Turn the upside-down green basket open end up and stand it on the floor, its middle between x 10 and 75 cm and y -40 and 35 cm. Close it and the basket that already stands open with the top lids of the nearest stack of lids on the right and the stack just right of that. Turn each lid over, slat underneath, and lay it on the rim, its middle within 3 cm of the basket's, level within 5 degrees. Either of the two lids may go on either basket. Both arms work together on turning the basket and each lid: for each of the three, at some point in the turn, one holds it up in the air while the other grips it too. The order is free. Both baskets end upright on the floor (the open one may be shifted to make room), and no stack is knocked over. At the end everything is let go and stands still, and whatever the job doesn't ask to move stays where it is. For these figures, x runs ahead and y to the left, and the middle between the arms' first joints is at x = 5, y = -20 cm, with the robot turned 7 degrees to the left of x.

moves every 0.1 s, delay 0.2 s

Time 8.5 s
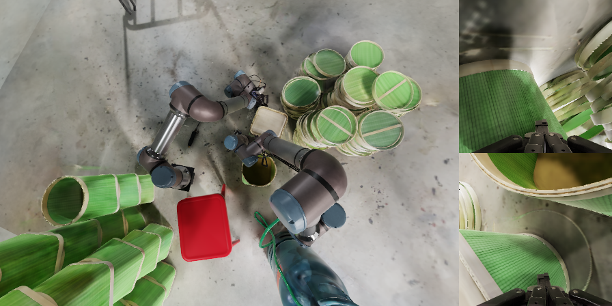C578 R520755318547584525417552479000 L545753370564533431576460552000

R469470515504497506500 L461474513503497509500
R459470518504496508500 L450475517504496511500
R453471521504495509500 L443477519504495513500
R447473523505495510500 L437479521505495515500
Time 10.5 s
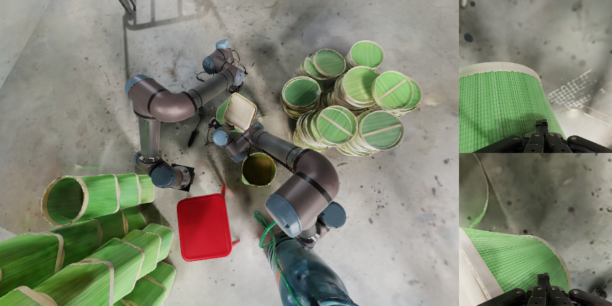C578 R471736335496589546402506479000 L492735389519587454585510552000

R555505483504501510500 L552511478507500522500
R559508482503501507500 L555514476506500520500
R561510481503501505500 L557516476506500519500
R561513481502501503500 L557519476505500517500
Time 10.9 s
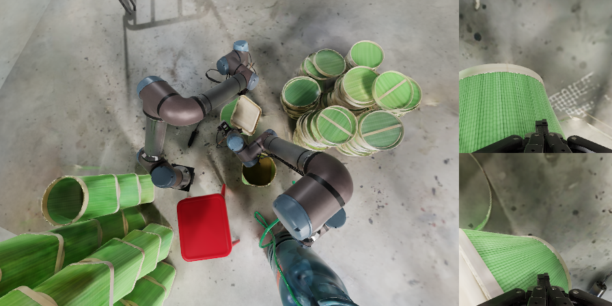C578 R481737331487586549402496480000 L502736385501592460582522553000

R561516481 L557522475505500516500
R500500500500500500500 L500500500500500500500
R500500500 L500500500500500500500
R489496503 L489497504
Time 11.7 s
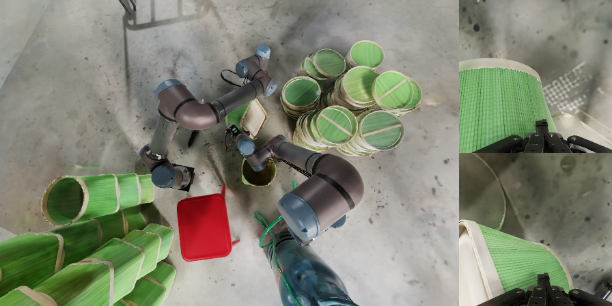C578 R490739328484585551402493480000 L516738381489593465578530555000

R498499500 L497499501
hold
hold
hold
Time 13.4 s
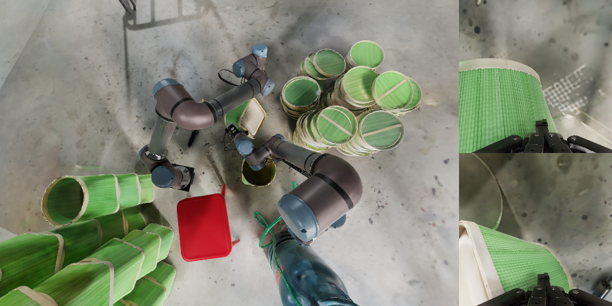C578 R488738329484585551402493480000 L514737382490593466579528555000

R517500493 L513501492500500502500
R525500489500501499500 L521502488
R533502487500500499500 L524506486500499504500
R538504485500499498500 L526509485500498504500
R540506484500497498500 L526511486500496505500
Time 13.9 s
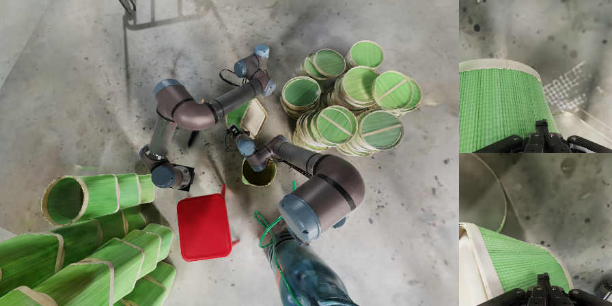C578 R491739327484585550402494480000 L516737380490593466578529555000

R542508483500496498500 L525512487500495505500
R542509484500495498500 L523514488500494505500
R542510484500494499500 L522516489500494505500
R543513485500494498500 L521519489500494505500
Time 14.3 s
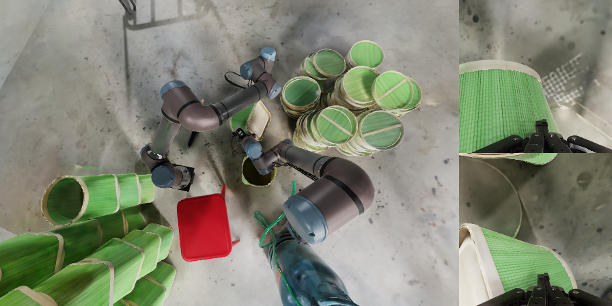C578 R500740323485585550402495478000 L523738377488593466576531557000

R543515486500494498500 L521521490500494505500
R541516487500496498500 L522523490500495505500
R539517489500497498500 L522524490499497505500
R500500500500500500500 L500500500500500500500
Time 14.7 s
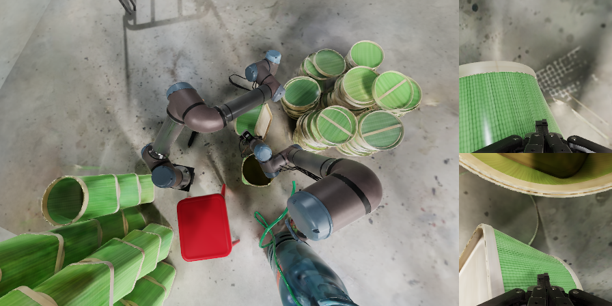C578 R511744320484586549404497473000 L528741375486593466572533561000

R500500500
R494497501 L495497501
R496497501 L495497502
R499498501 L497497502
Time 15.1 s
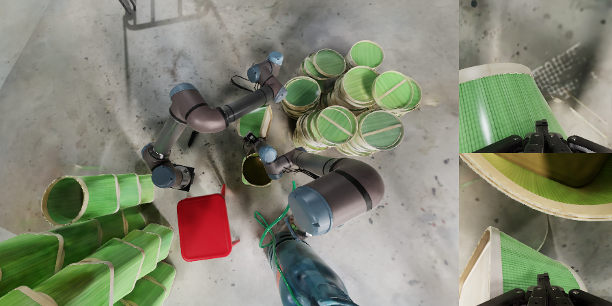C578 R515746318484586548404497472000 L530742375486593466571533562000

R499498501 L498499501
hold
hold
hold
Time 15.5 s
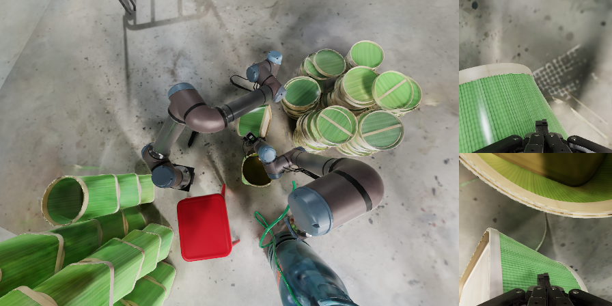C578 R514745318484586548404497473000 L529741375486593466572533561000

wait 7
R502500499 L503501499
R505501499 L506502498
R510503497 L511505497
R514506496 L516507495
R516509495 L519511494
R518511494 L520512494
R518514493 L521513494
R518514492 L522514494
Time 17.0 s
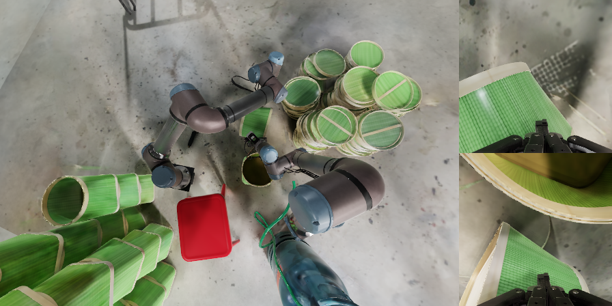C578 R517746318484586549404497473000 L532742374486593466572533561000

R516513493 L519513495
R514512494 L517512496
R509509495 L512510498
R505506495 L508508499
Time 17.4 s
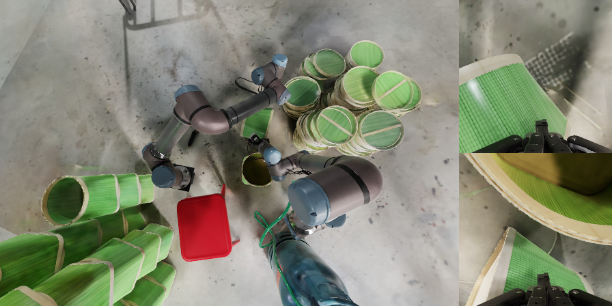C578 R521749317484586549404497473000 L537745372486593466572533561000

R502504494 L505506502
R500502492 L504504505
R499498491 L504499507
R498493490 L504495509
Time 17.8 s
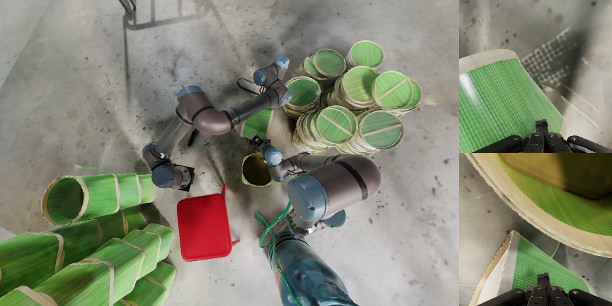C578 R523751316484586549404497473000 L539746372486593466572533561000

R498493491 L502495508
R498494493 L501497506
R499496495 L501499504
R499498497 L500501503
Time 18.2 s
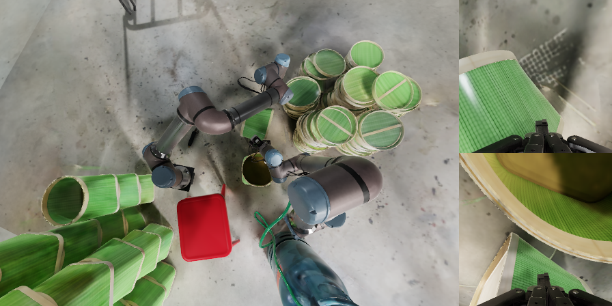C578 R523750314484586549404497473000 L540745373486593466572533561000

R499499498 L500502502
L500502502
L500502502
L500502501
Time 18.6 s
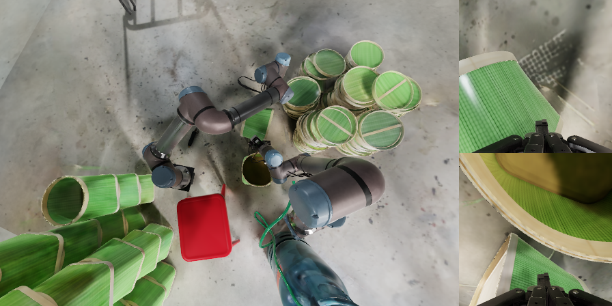C578 R523749313484586549404497473000 L540744374486593466572533561000

hold
hold
hold
hold
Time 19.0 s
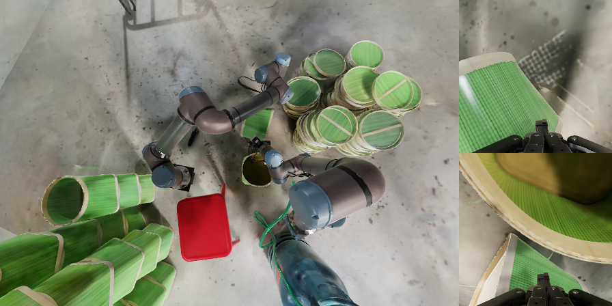C578 R522749313484586549404497473000 L540745374486593466572533561000

hold
R500493499 L500493501
R499486497 L501486503
R495469497499500499540 L498470505499499499540
R491455497497501498540 L495456507499498499540
R482445506492503496540 L478449506497492495540
R474440515488505494540 L462445505496487491540
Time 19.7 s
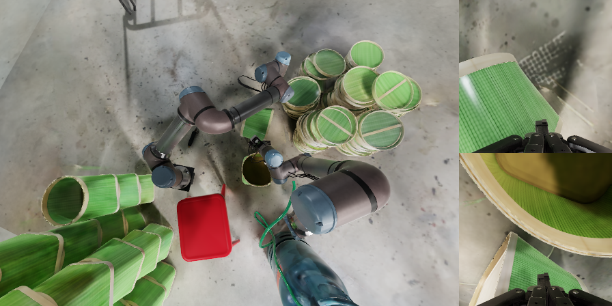C578 R522746312484586548404497473000 L540743375486593466572533561000

R471436525483507492538 L439451497495481486540
R471433532480509491521 L421459490494477482526
R479426539477510491509 L408468479495474478511
R487421543475511492509 L400476470497472475509
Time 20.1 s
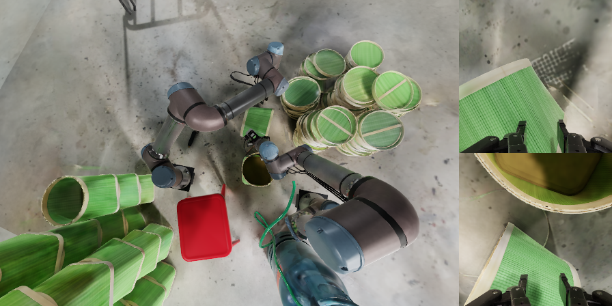C578 R517733316489591540403499477040 L532731376496592462568531567039

R495416550472511493500 L401488458499471474507
R501412555470511495500 L404497449500471473500
R501418554470511495500 L417510441501473474500
R500425552471510495500 L430520436502475475500
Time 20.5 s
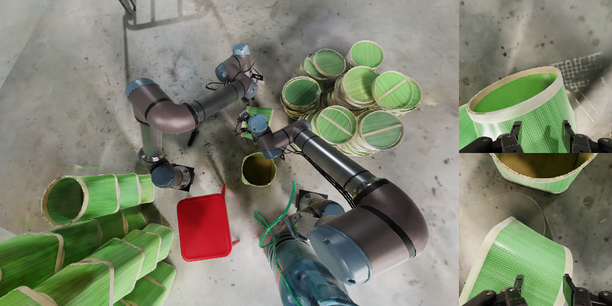C578 R512715327499598521401502485049 L510725371522590462555521581050

R498437545478508496500 L446532429501478477500
R500500500500500500500 L500500500500500500500
L500500500
R499502497503499501500 L503496502
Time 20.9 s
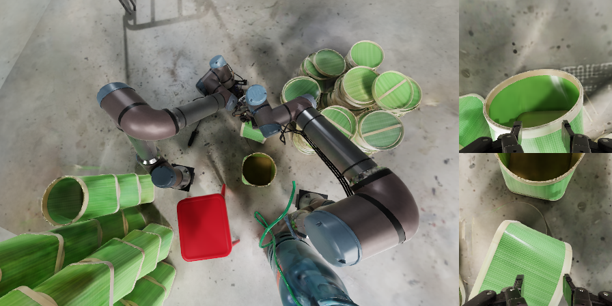C578 R513706333503600506401503489049 L498726365538586467546514588049

R500506494504499501500 L505493505499503502500
R500506493504499501500 L505493505499503502500
R500504495 L504495504
R500502497 L503497502
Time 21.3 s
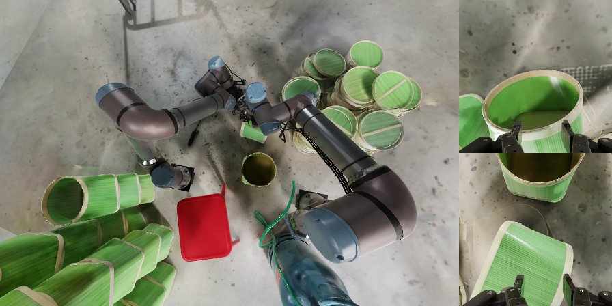C578 R513706333503600505401503489049 L498726365538586467546513588049

L502498501
hold
hold
hold
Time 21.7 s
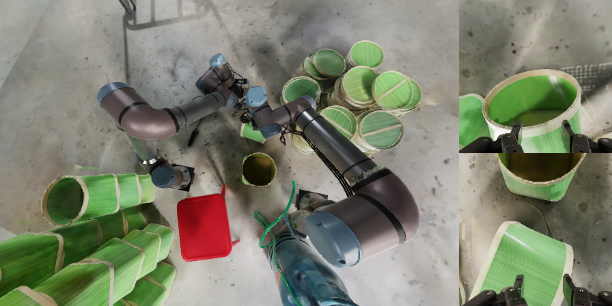C578 R513707332502600507401503489049 L498725366537586466547514587049

hold
hold
hold
hold
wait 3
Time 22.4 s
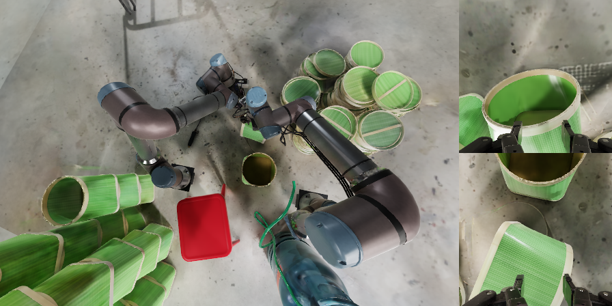C578 R513707332502600508401503489049 L499724366537586466547514587049

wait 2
R500494499 L500492502
R499488498 L501485503
R501480498499501501500 L499479503500499499500
R503473498 L498473503
R507473510496503503500 L491485494500496495500
R512474523493504503500 L485498485499493493500
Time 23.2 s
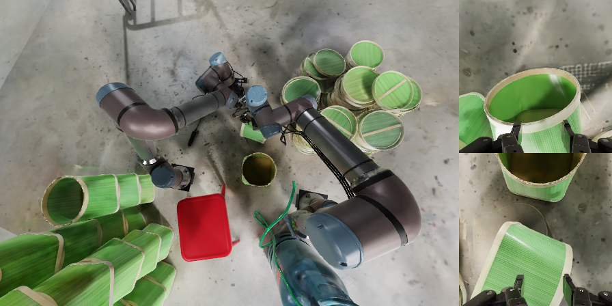C578 R513705332502600507401503489049 L498722366537586466547514587049

R508475538491504502500 L475518466499490489500
R503477549489504500500 L467533450499487486500
R501482547490504499500 L467543436500486484500
R500486541491503499500 L468547427500485484500
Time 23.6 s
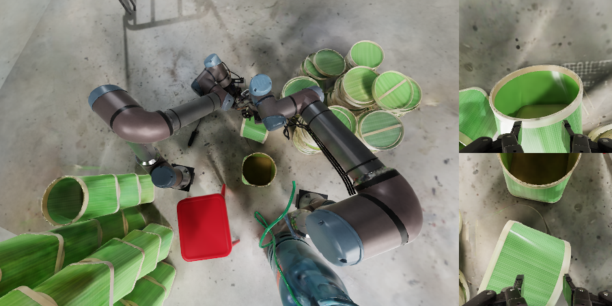C578 R515698336500600503400501492049 L495721363544584467543512589049

R501492528494502499500 L472547425500486485500
R501496517496501500500 L475545426500488486500
R501499509 L479536438500491489500
R501500504 L482528450499494491500
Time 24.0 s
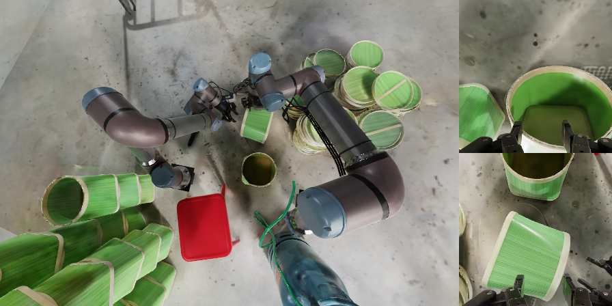C578 R515694346501600495400501494049 L488732347558577474533507594049

R500501502 L487518467499496494500
L492511480499498497500
L496506489
L498504495
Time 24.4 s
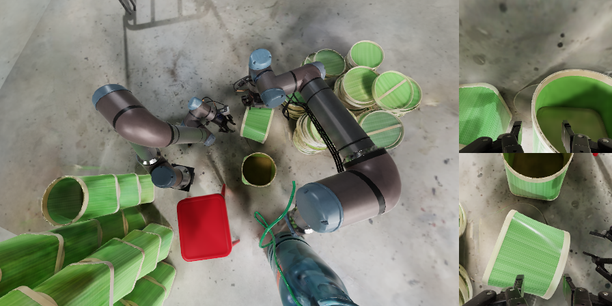C578 R515694348501600494400501494049 L484739334565572478528505596049

L499502497
L500502499
hold
hold
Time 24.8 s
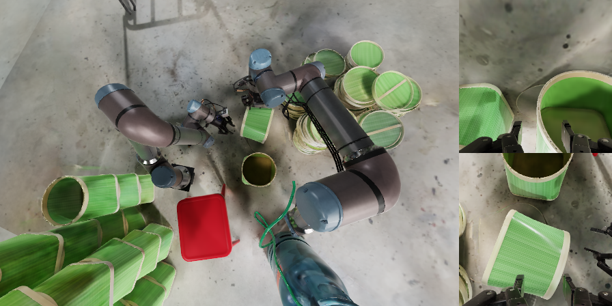C578 R515694348501600494400500494049 L483740333566572478527505596049

hold
hold
hold
hold
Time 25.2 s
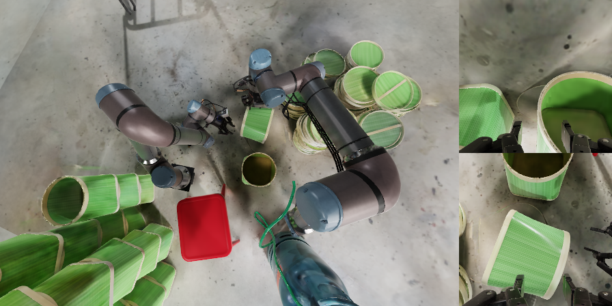C578 R515694348501600494400500494049 L483741332566572477527505596049

L505504499
L509510497
L520523494500501500500
L530534491500502500500
L533537490
L533537490
L530533490
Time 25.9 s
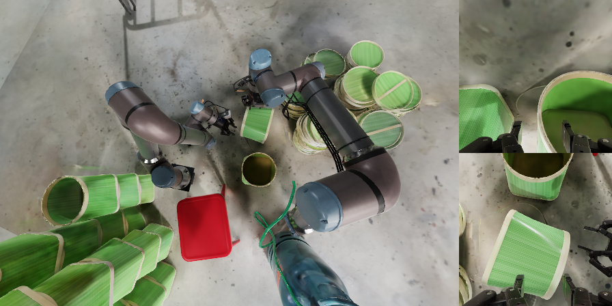C578 R515694348501600494400500494049 L487745331566572477528505596049

L527530490
L523526492501500500460
L520522493501500500460
L514516495501500500460
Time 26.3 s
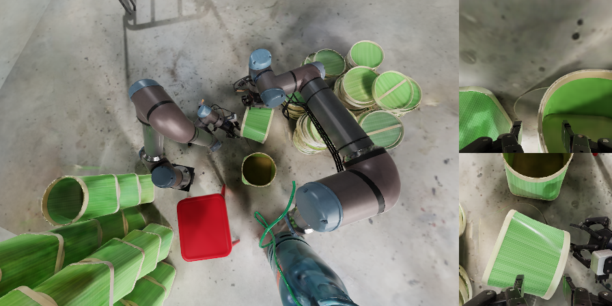C578 R515694348501600494400500494049 L495754329565572476529505595049

L509510497
L505506498500500500460
L502503499500500500474
L501501500500500500488
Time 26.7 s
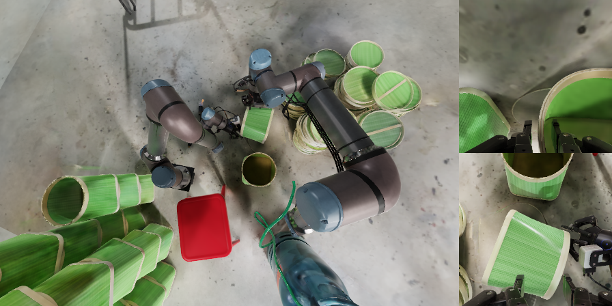C578 R515694348501600494400500494049 L498758327565572476529505595019

L501500500500500500488
L500496500501500502488
L499493500501500504490
L496483501503502510490
L492474502505504515490
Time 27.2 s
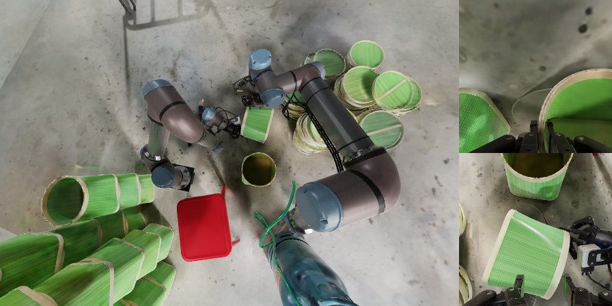C578 R515694348501600494400500494049 L499758327565572476529505595012

L484465504508509521490
L477459506510514525490
L468455510512521527490
L460453512514527528490
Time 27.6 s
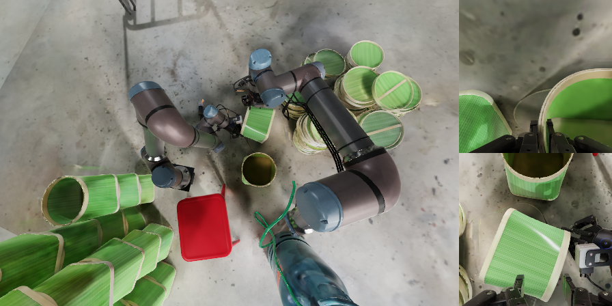C578 R515694348501600494400500494049 L497754328555580477532505595012

L453453515516533527490
L449452517517537525490
L448453519518541522490
L448453521518543520490
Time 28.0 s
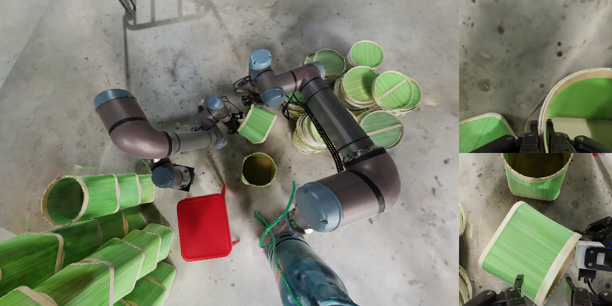C578 R515694348501600494400500494049 L489744331531593478549504587012

L450454523519545517490
L451454524519546515490
L455455524519547512490
L458455524519547510490
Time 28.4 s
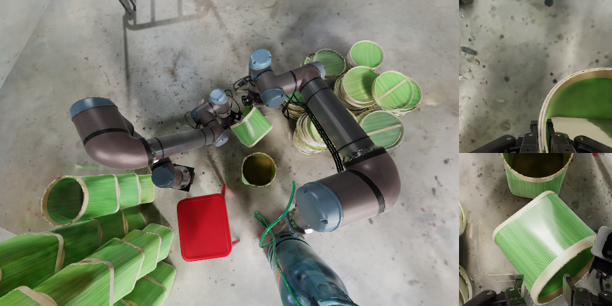C578 R515694348501600494400500494049 L477733335508599487576503565012

L465459521517543507490
L470463518515539505490
L477472513512530504490
L483479509509523502490
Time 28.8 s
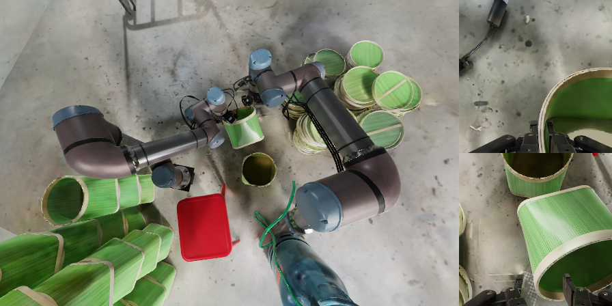C578 R515694348501600494400500494049 L467722341497600502595502532012

L489487506506514501490
L493492503503508501490
L496496502502504500490
L497498501
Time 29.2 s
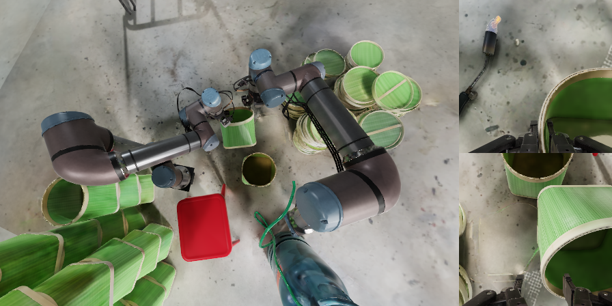C578 R515694348501600494400500494049 L463717344496599511599503512012

L498499500
hold
hold
hold
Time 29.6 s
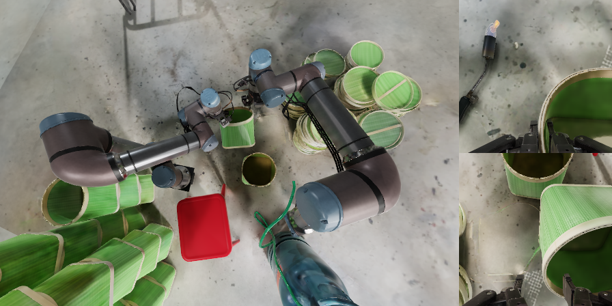C578 R515694348501600494400500494049 L462716344496599512600503509012

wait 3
R499506500500501499500
R498513500
R495528500499502498500
R493544499499502497500
R493548498499502498500
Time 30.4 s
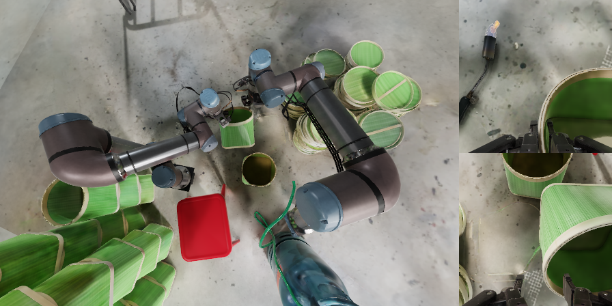C578 R515695348501600494400501495049 L462716344496599512600503509012

R495548498
R497544497
R499541497
R500536497499500499460
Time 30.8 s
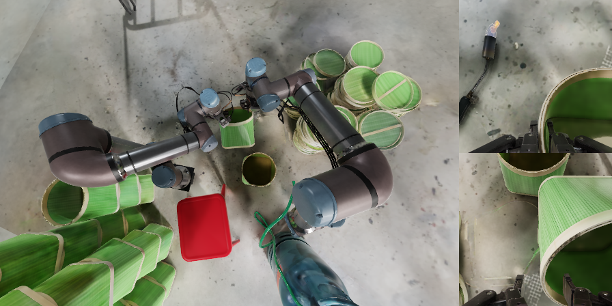C578 R513705348503600493400502496049 L462716344496599512600503509012

R501532497499500499460
R501523498499500499460
R501515498
R501509499500500500463
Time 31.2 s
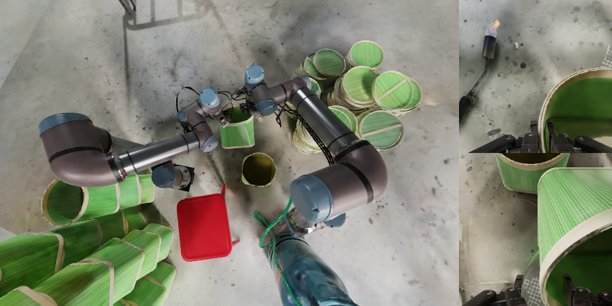C578 R513713347503600493400503497043 L462716344496599512600503509012

R501506499500500500478
R501504499500500500488
R501503499500500500488
R501503499500500500488
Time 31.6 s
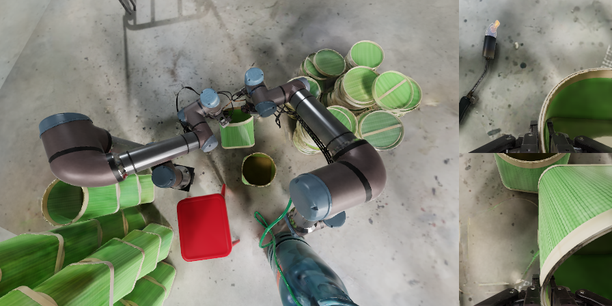C578 R513716347503600493400503496012 L462716344496599512600503509012

R501502499
R501502500
hold
L500499500500500500538
L500499500500500500538
L500499500500500500538
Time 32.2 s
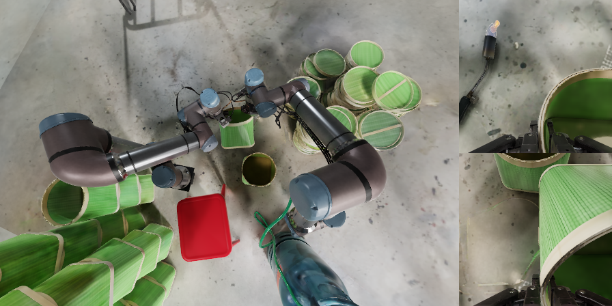C578 R513716347503600493400503496012 L462716344496599512600503509012

L500499500500500500538
L500492499500500500535
L500485498500500501517
R499504498502501500490 L500466495
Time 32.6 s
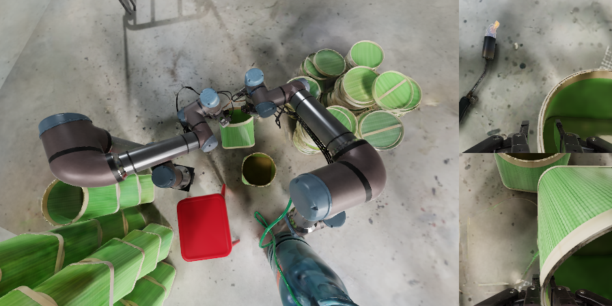C578 R513716347503600493400503496012 L462716344496599512600503509040

R497506496505501500490 L501450494
R491512489513501500490 L499448495
R485516483520502501490 L497451497
R476521475528502502490 L497466498
